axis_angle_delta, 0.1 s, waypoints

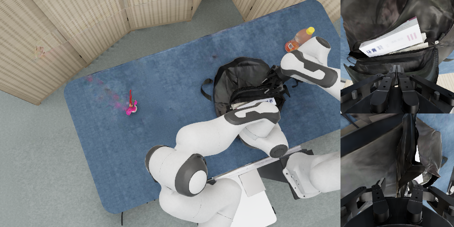R 423 -190 127, -17 44 -88, -91 26 31, 48. L 340 -105 148, 60 -25 -76, 38 93 0, 1. Camera 248 360 1383, 15 -5 -99, -31 -95 0

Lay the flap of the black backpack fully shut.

right position: 0.2 -0.3 0.9; rotation: 0.05 -0.95 -0.32 1.5; gripper: 5.1
left position: -0.1 0.0 -0.1; rotation: 0.24 0.80 0.55 0.7; gripper: 0.0
